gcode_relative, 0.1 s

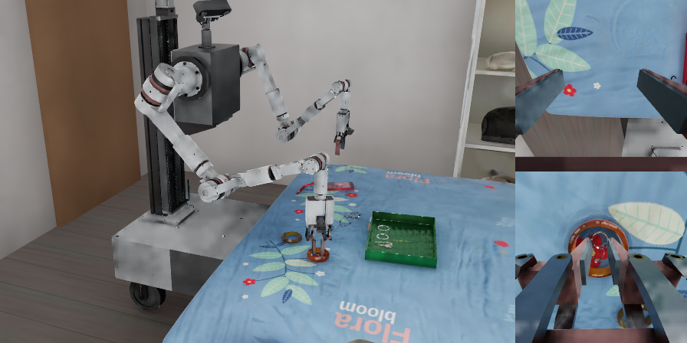R 641 -418 46, 0 0 -100, -91 -41 0, 18. L 511 412 120, -5 2 -100, -1 -100 -2, 78. Base. Head -26 50. Camera 1028 -1927 888, -34 87 -34, 93 37 0

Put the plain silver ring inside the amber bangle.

T1 G91 G1 X-0.2 Y-0.1 Z-1.2 A0.0 B0.0 C0.0 S30.6
